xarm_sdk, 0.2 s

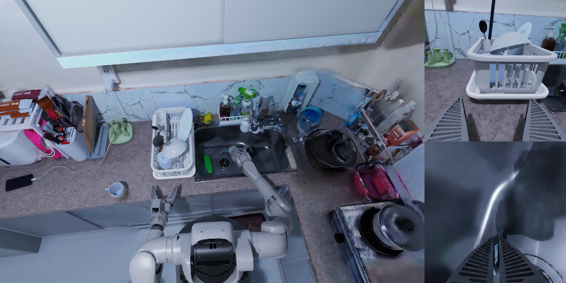R 699 -162 48, 63 12 -77, -69 -36 -62, 7. L 345 248 292, 94 -2 -34, -2 -100 2, 119. Camera -91 -2 1462, 52 -2 -85, -4 -100 -1
right.set_servo_cartesian([699.4, -161.8, 48.0, -140.9, -8.3, -69.3])
right.set_gripper_position(50)
left.set_servo_cartesian([345.2, 248.1, 292.0, 176.9, -70.3, 1.9])
left.set_gripper_position(844)

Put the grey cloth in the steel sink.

right.set_servo_cartesian([699.0, -168.4, 45.6, -140.7, -7.7, -70.8])
right.set_gripper_position(0)
left.set_gripper_position(838)
